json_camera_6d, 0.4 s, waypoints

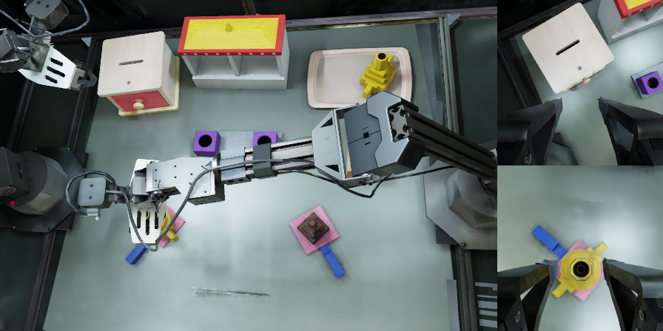R -207 96 822, -35 34 87, -3 -94 35, 44. L -316 -171 801, 37 -6 93, 86 41 -32, 40. Camera 854, -18 -34 -92
{"right": {"position": [-0.207, 0.096, 0.822], "rotation": [-0.935, -0.101, -0.339, -0.026, -0.936, 0.350], "gripper": 0.044}, "left": {"position": [-0.316, -0.171, 0.801], "rotation": [0.359, -0.912, -0.198, 0.857, 0.406, -0.317], "gripper": 0.040}}

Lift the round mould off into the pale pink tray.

{"right": {"position": [-0.203, 0.101, 0.835], "rotation": [-0.941, -0.105, -0.321, -0.016, -0.935, 0.354], "gripper": 0.044}, "left": {"position": [-0.317, -0.171, 0.801], "rotation": [0.360, -0.912, -0.197, 0.857, 0.406, -0.316], "gripper": 0.041}}
